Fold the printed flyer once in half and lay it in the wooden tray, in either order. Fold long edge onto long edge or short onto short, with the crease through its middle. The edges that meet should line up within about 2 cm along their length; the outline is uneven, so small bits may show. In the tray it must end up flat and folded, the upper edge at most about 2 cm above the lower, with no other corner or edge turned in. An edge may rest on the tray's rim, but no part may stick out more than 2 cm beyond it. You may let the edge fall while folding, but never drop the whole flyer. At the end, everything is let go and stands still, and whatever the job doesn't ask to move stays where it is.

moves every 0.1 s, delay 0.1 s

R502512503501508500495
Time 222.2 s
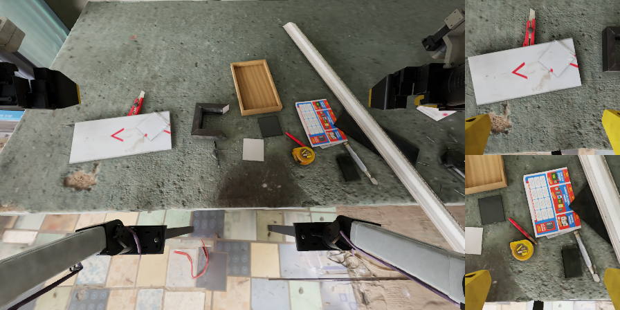C567 R586569309498589546600502501095 L412563311499586551600500503094

R504525506502516500495
R507538509504525499489
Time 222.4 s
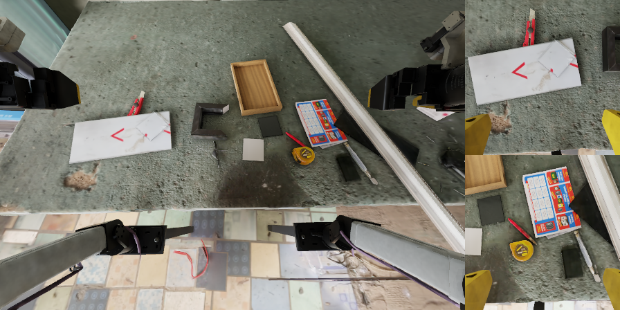C567 R586574309499590544600502496090 L412563311499586551600500503094

R509538513508531498492
R513538519512537496487
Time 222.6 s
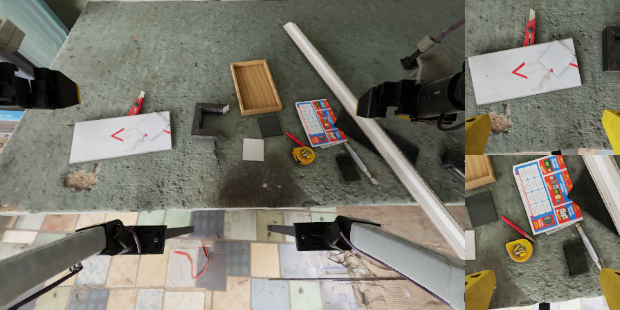C567 R586583309505591541599501485083 L412563311499586551600500503094

R517538522514541495491
R518540524514544494487
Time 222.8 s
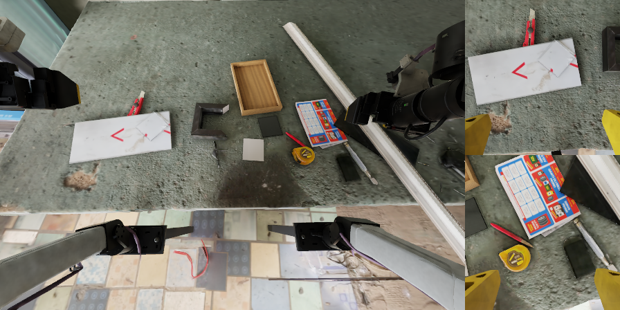C567 R587592310514590541595499469074 L412563311499586551600500503094

R519540524515545494492
R520541525515546493487
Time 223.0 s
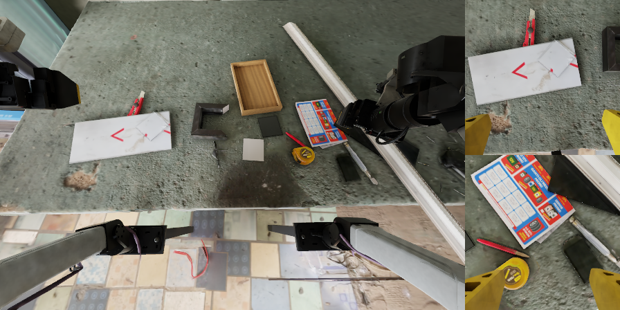C567 R588600313525588540587497451067 L412563311499586551600500503094

R520544524513546493491
R520544522513546492487
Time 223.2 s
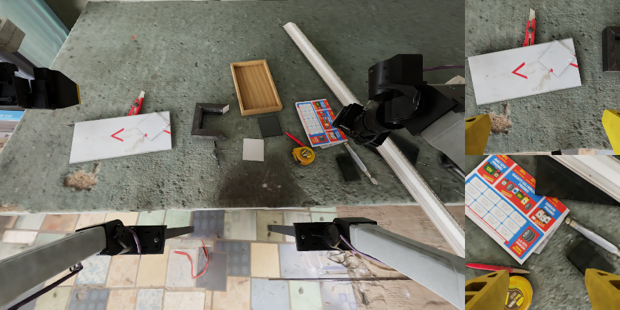C567 R590609316536586535575495434058 L412563311499586551600500503094

R519543520513545491492
R517539516512541491490
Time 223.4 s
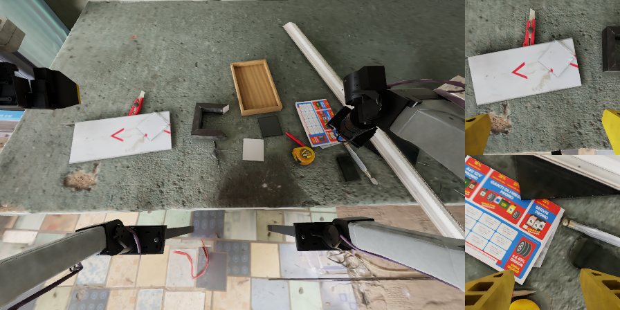C567 R592617319546584528560495420051 L412563311499586551600500503094

R516534513510538491494
R514526510509532491492
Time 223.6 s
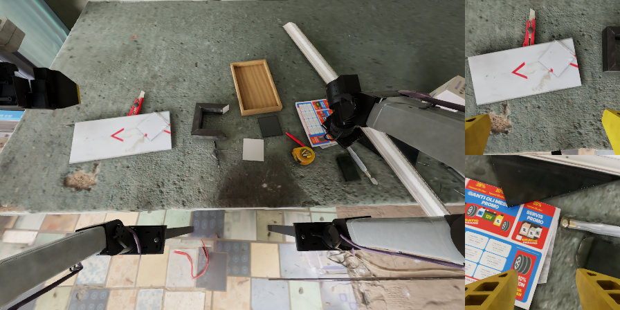C567 R593626321553582520544494410045 L412563311499586551600500503094

R512519510509528492495
R509506508508519493500
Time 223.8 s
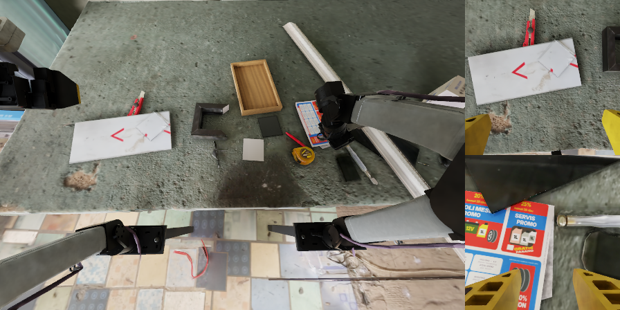C567 R595631322558580514531495405041 L412563311499586551600500503094

R507498504506511494500
R505493501504506495500
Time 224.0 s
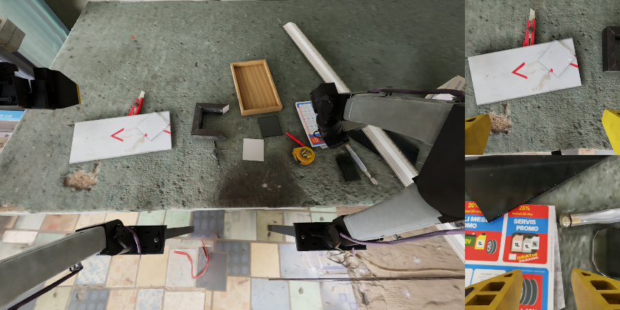C567 R595633324560579513524498403041 L412563311499586551600500503094

R504492501502503495500
R504493501501502495500
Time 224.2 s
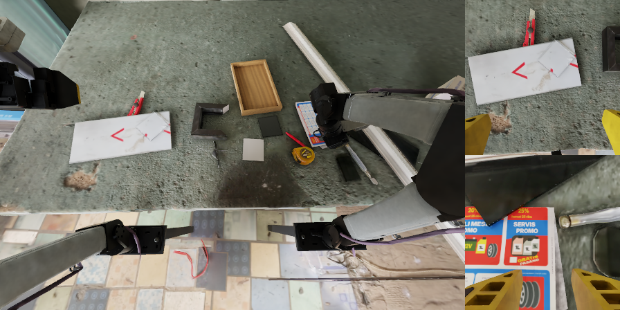C567 R596632324560579513522500402041 L412563311499586551600500503094

R503493500500501495500
R503494499500501496500
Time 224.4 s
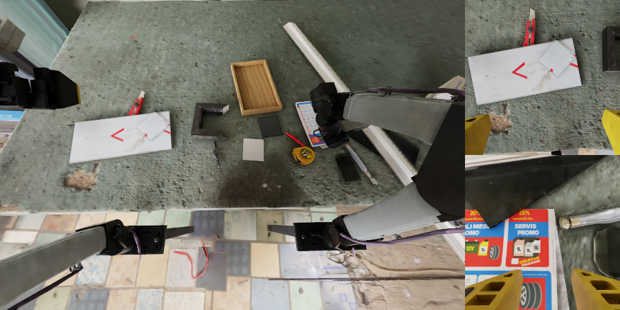C567 R596631324561578514521501402041 L412563311499586551600500503094

R502497498498500497500
R502499497
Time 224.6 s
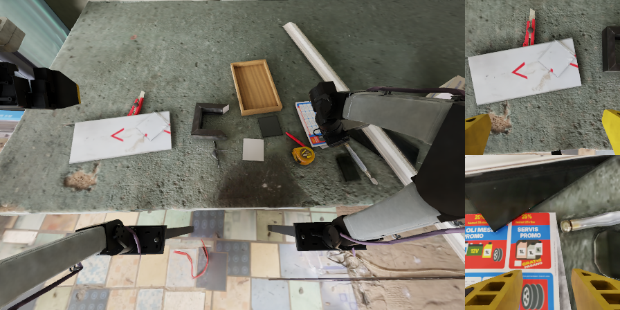C567 R596631324563576514521500402041 L412563311499586551600500503094

R501500498
hold
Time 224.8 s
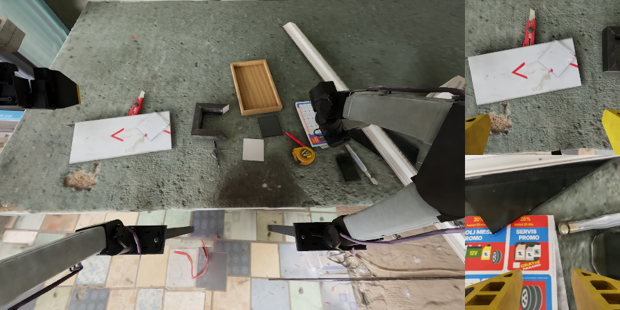C567 R597630324564576513521500402041 L412563311499586551600500503094

R500502499
hold
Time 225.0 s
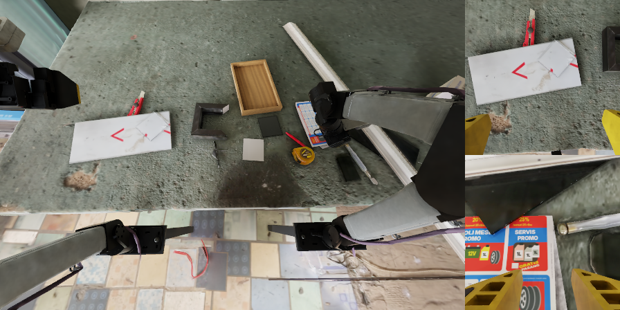C567 R597630324564576513521499402041 L412563311499586551600500503094

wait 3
R498513498
R497525496
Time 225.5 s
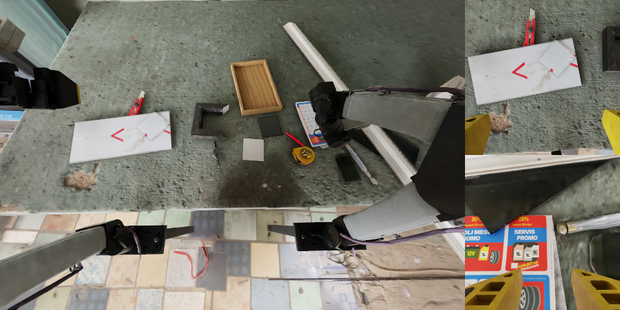C567 R597631324564576513521499402041 L412563311499586551600500503094

R497531496
R498531496
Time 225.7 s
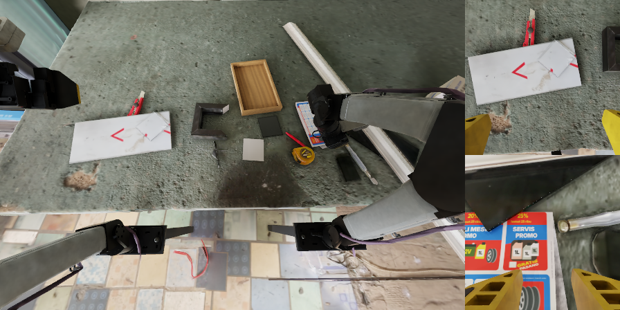C567 R596636322564576511522497402041 L412563311499586551600500503094

R499524501503501501500
R499519503504501501500
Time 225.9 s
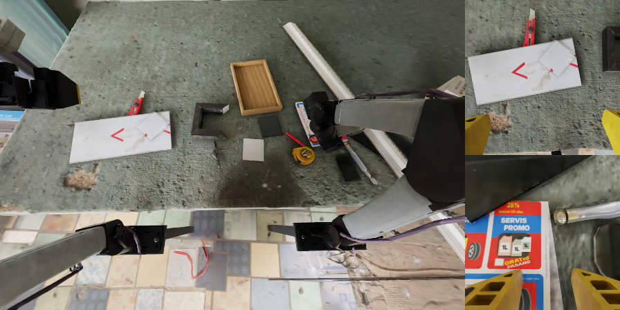C567 R596640322564576511522496402041 L412563311499586551600500503094

R499514502503501501500
R499510501503501501500
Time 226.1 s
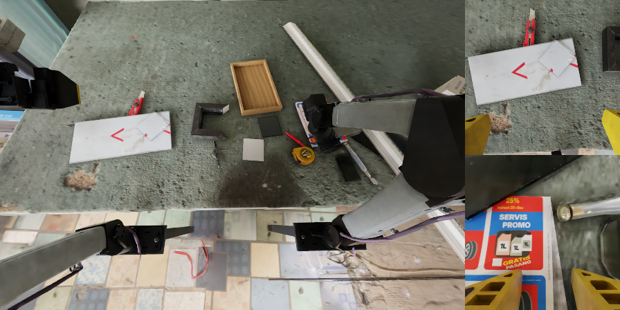C567 R596641322564576512522496402041 L412563311499586551600500503094

R499510499502501502460
R499510499502501502460
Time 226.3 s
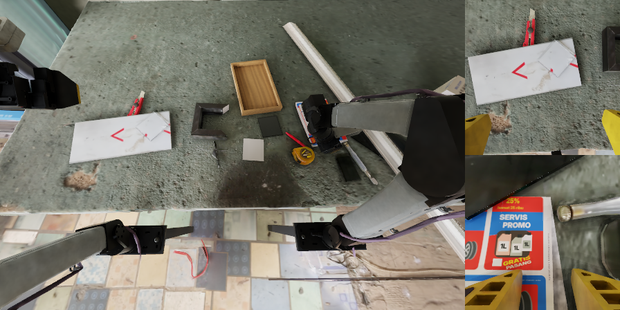C567 R596641324564575514522500402020 L412563311499586551600500503094

R500510494499501502481
R499510494498501502493
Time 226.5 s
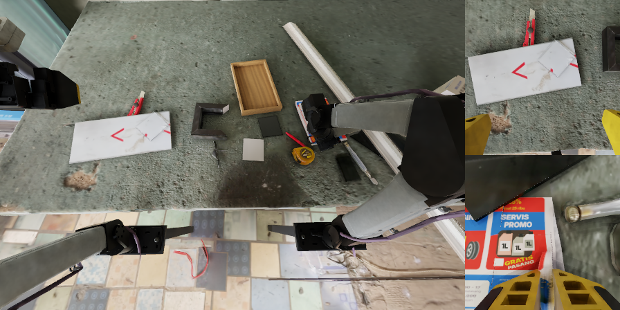C567 R596641324565575515522500402009 L412563311499586551600500503094

R500510494498501502493
R499509494498501502493
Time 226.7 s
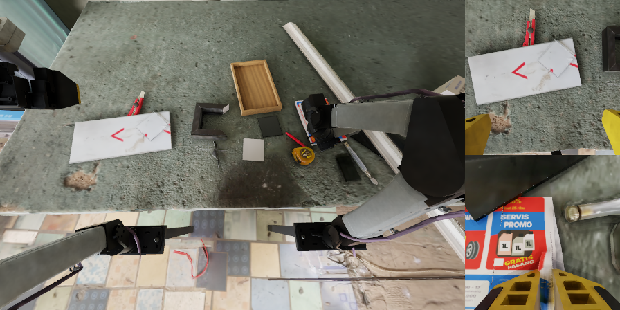C567 R596641324565575515522500402009 L412563311499586551600500503094

R494494494
R488480494498500501493
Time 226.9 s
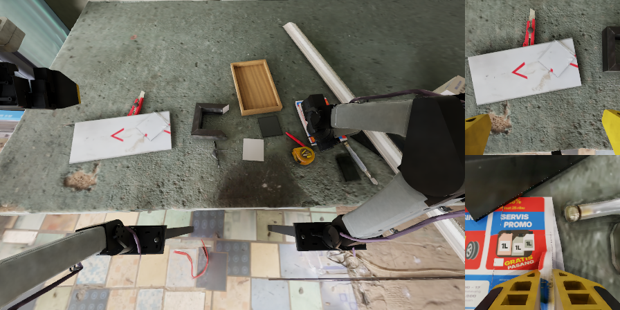C567 R596641324565574515521501402009 L412563311499586551600500503094

R484461496498498501493
R480443500498496500493
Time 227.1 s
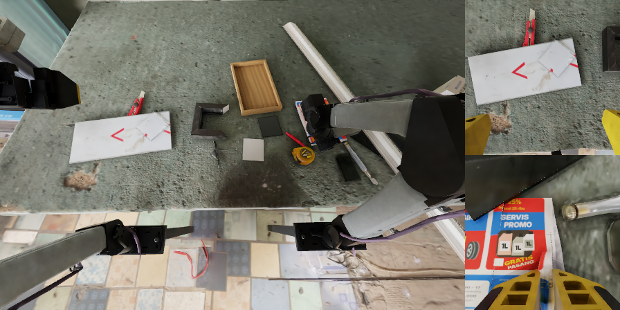C567 R594640322565575512522497402009 L412563311499586551600500503094

R482422513502494500493
R485411519503492500493
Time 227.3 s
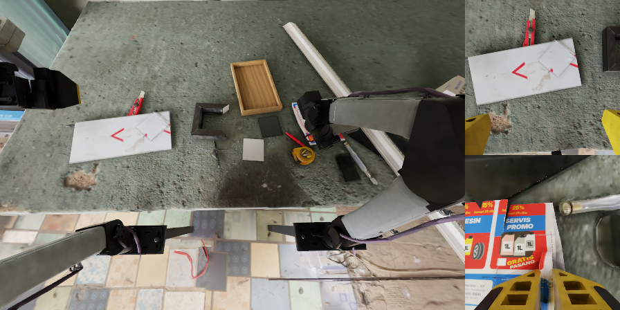C567 R591631325564575514524498403009 L412563311499586551600500503094

R487409520500487499493
R488412517496483498493
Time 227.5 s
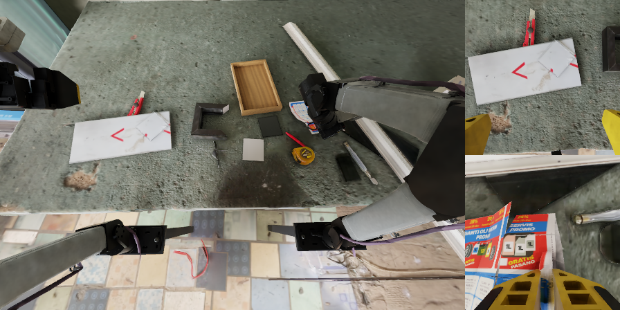C567 R589618331563575520528502404009 L412563311499586551600500503094

R487415518492477496493
R485416520489472495493
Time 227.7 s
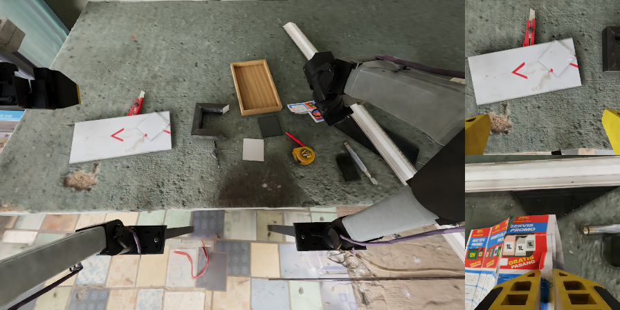C567 R586606335562574524537500407009 L412563311499586551600500503094

R483425523487468493493
R482436526485465491493
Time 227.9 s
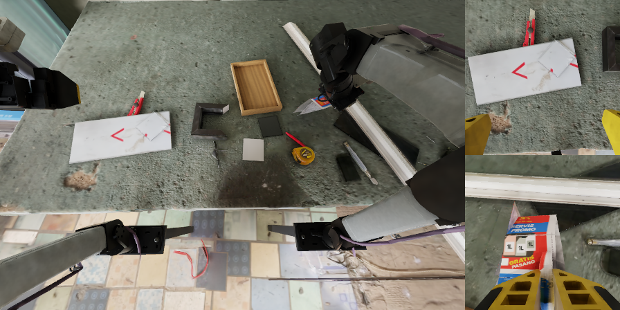C567 R584592341560573532549498413009 L412563311499586551600500503094

R480457530483464488493
R478468535483463486493
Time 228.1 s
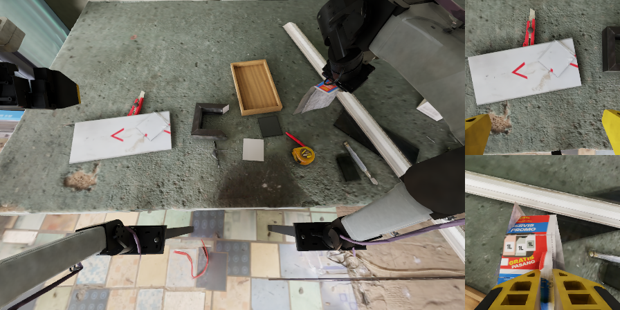C567 R581585346558573536562489422009 L412563311499586551600500503094

R476476540486463485493
R475478544488463485493
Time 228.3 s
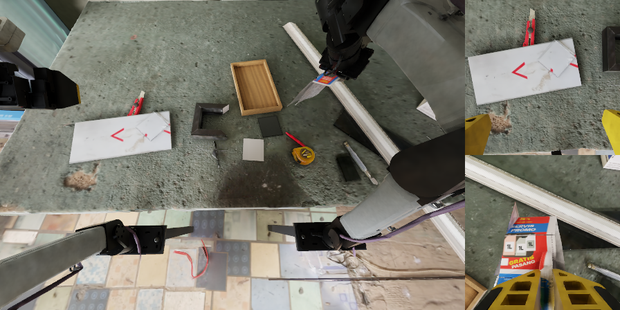C567 R578583352556573540573479435009 L412563311499586551600500503094

R474481548491464485493
R473483553494464485493
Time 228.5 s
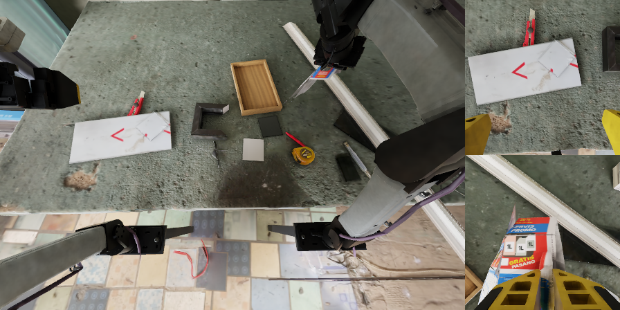C567 R575582359554572544581469450009 L412563311499586551600500503094

R469485554497464484493
R465486554499463483493
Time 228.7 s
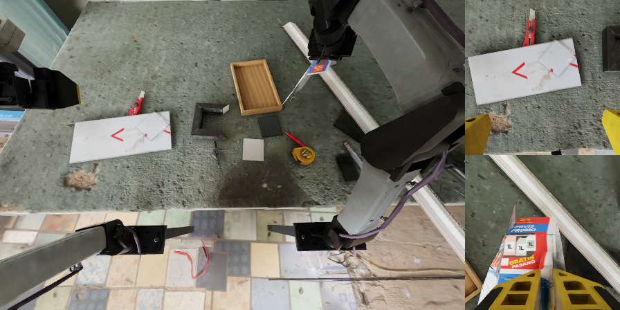C567 R572583366552570549585461466009 L412563311499586551600500503094

R458484551501463483493
R453481549504464484493
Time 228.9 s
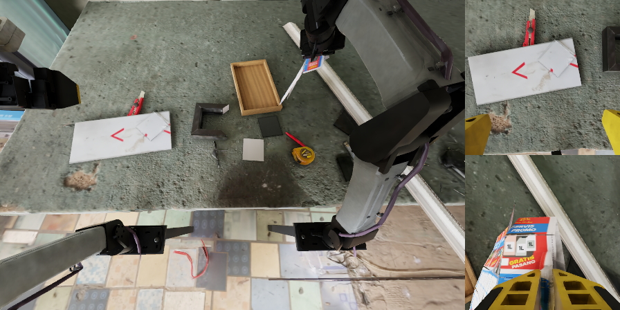C567 R568584373548568555586452483009 L412563311499586551600500503094

R450479541506467485493
R449478534507471486493
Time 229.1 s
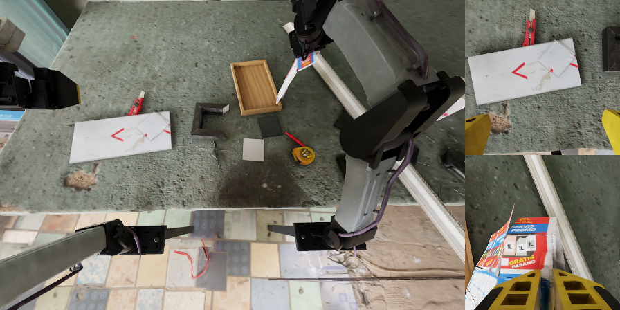C567 R561585379544566561584445498009 L412563311499586551600500503094

R451477525508475488493
R453476520509479491493
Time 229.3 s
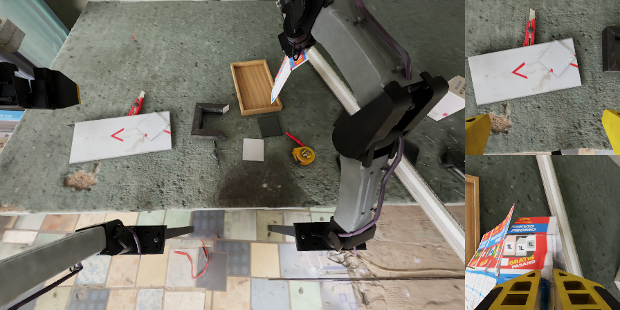C567 R554586383540563566579440510009 L412563311499586551600500503094

R468476514508486495493
R482477511508492498493
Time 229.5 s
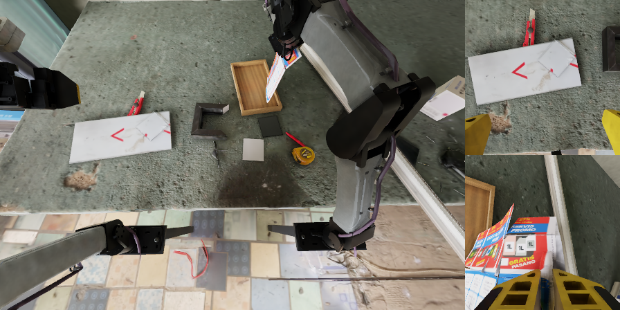C567 R548585384537561570575436516009 L412563311499586551600500503094

R492479509507496500493
R495479507507498502493
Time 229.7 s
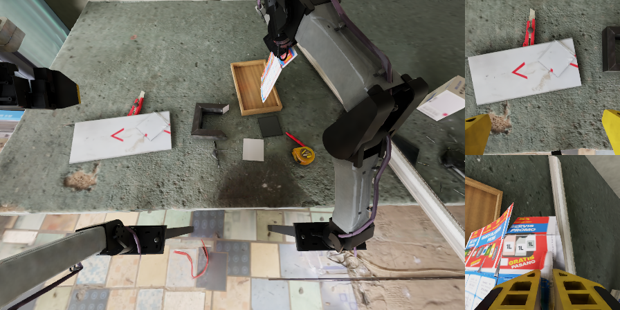C567 R546585385536561571574435518009 L412563311499586551600500503094

R496478507507498502493
R497479507507499503493
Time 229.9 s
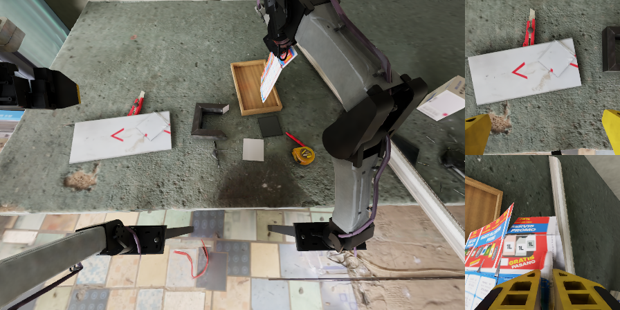C567 R546584385536560572574435518009 L412563311499586551600500503094

R497482505506499502493
R498488504505499502493
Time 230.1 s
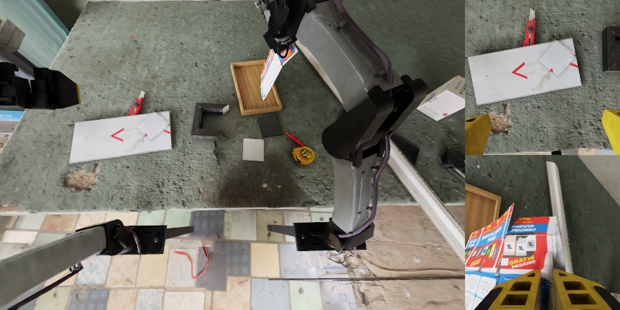C567 R546581386535558574574435516009 L412563311499586551600500503094

R499495502
R500498500
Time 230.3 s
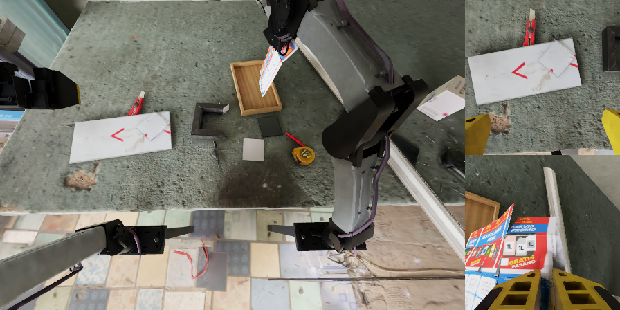C567 R545580387534556575574435515009 L412563311499586551600500503094

R500499498
R500497497
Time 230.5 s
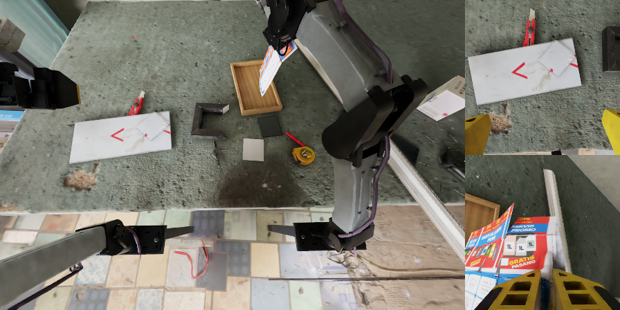C567 R545582387534557575574435515009 L412563311499586551600500503094

R501494497
R501493497
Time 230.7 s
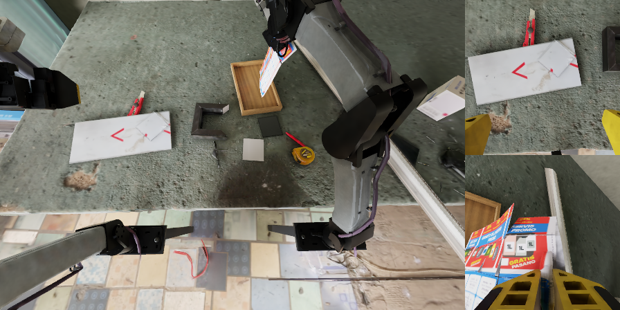C567 R545582387534557575574435516009 L412563311499586551600500503094

R501493497
R501491497
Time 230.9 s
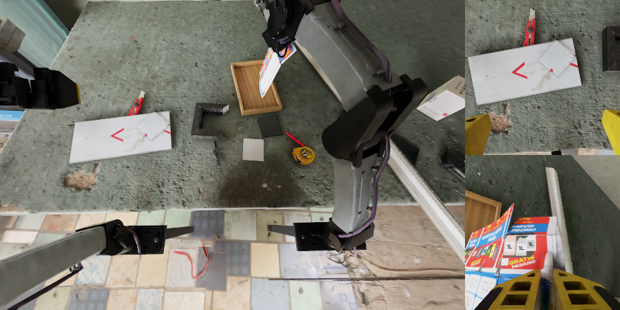C567 R545582387534557575574435516009 L412563311499586551600500503094

R501492498
R501494499
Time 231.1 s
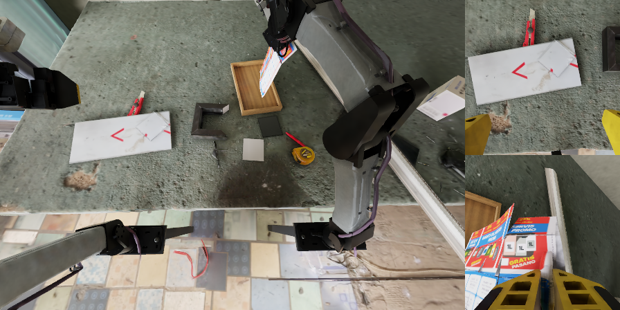C567 R545581387534556575575435515009 L412563311499586551600500503094

hold
hold
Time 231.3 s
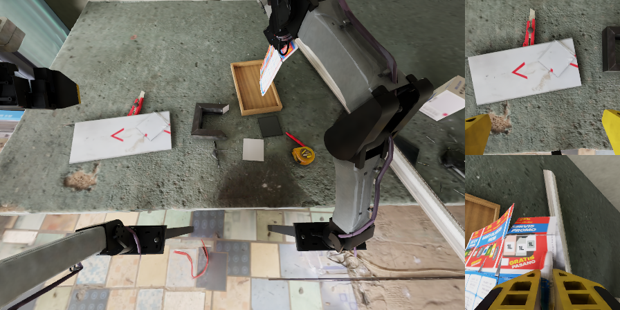C567 R545580387533556576575435515009 L412563311499586551600500503094

hold
R507513503498501500493
R514524507498502500493
R509535508497503499493
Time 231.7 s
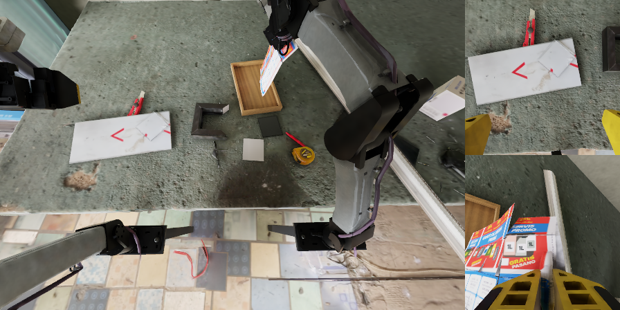C567 R546582387534557575575435516009 L412563311499586551600500503094

R501538509497503499493
R481536506
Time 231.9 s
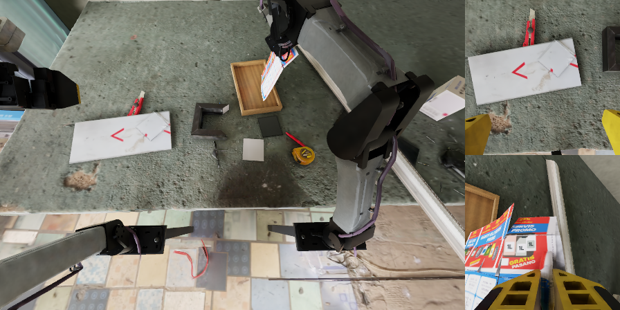C567 R549587387535559573574435516009 L412563311499586551600500503094

R466545503
R454562499498502499493
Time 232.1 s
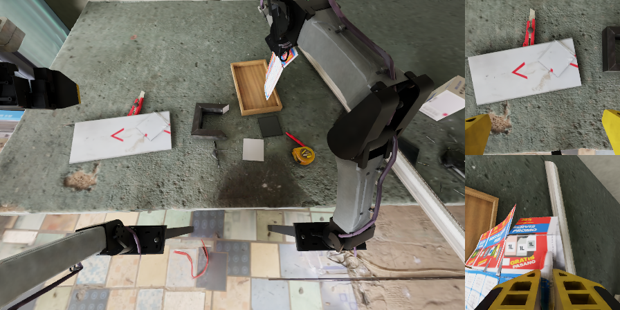C567 R545587388534557575576436514009 L412563311499586551600500503094

R449573496496502498493
R455577496496503498493
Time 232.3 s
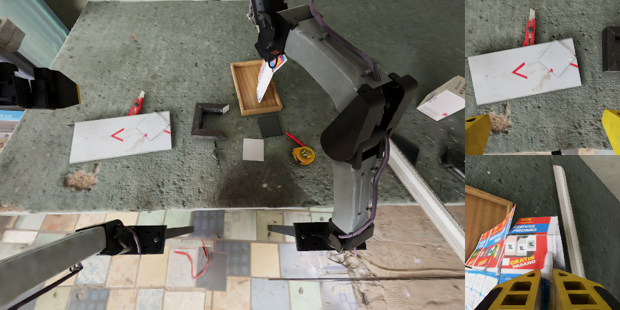C567 R535595387533558575576437516009 L412563311499586551600500503094

R464575496497505498493
R477570498497505503493
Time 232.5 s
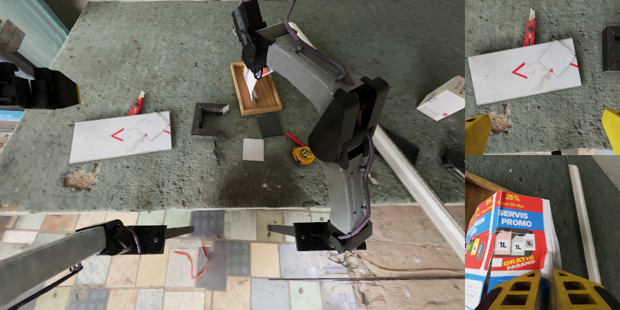C567 R528604386532559574575437518009 L412563311499586551600500503094

R486566499497505508493
R502558501496505516493
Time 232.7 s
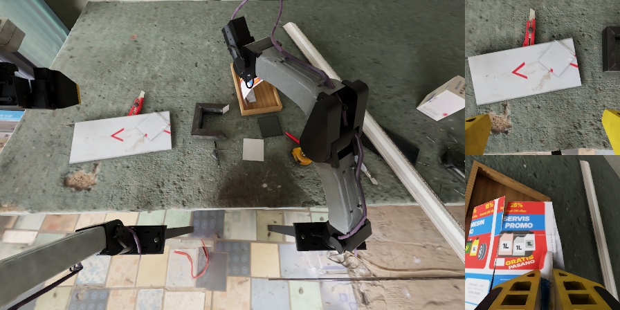C567 R524611385531561573577439518009 L412563311499586551600500503094

R513553504495503523493
R524549507494502528493
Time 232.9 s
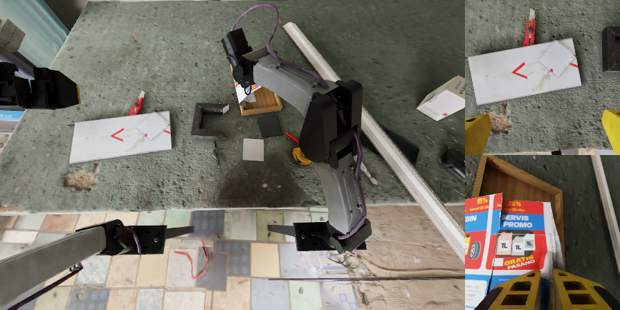C567 R525621384527566570582446519009 L412563311499586551600500503094

R530536510496502532493
R524522512499502535493
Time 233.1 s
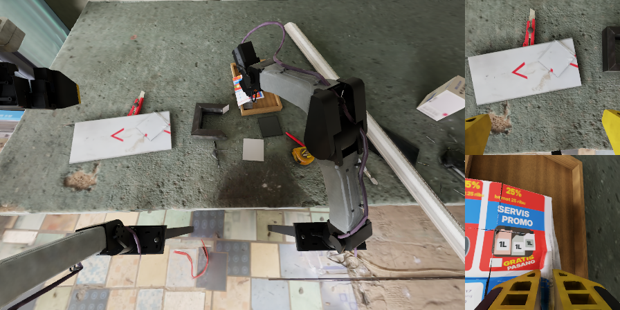C567 R533631383521573564589458519009 L412563311499586551600500503094

R516517513501501536493
R508515510501499533493
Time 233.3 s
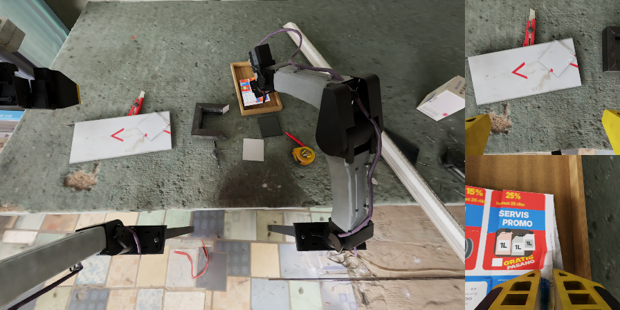C567 R538634385511576564595473516009 L412563311499586551600500503094

R505515508500498530493
R501510505500497522493
